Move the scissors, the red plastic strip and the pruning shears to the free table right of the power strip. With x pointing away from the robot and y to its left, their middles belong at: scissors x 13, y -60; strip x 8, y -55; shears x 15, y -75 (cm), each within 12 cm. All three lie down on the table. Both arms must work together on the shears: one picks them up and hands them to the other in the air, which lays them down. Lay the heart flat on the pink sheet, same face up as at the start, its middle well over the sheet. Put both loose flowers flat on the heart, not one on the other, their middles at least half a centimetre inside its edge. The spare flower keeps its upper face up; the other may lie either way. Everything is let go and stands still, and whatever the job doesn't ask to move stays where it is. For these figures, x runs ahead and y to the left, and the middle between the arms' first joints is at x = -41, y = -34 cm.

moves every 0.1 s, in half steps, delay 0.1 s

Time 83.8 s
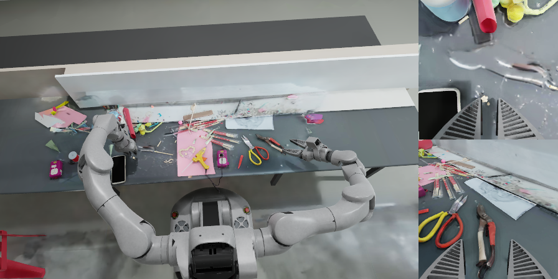C562 R605823406443562554568499573069e624732291 L387835403499599511599500510022e406700334

L492510502
L492510502
L492508502
L492508500
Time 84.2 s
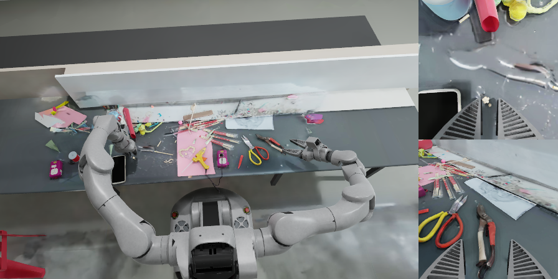C562 R605823406443562554568499573069e624732291 L386836403499599511599500510022e406701335

L492510502
L492510500
L492510500
L494506502
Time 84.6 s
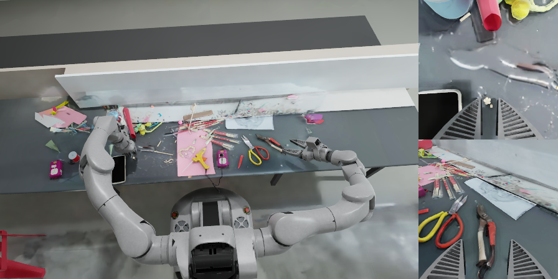C562 R605823406443562554568499573069e624732291 L386838403499599511599500510022e406702335

L494504502
L494502502
L496502500
L496502500
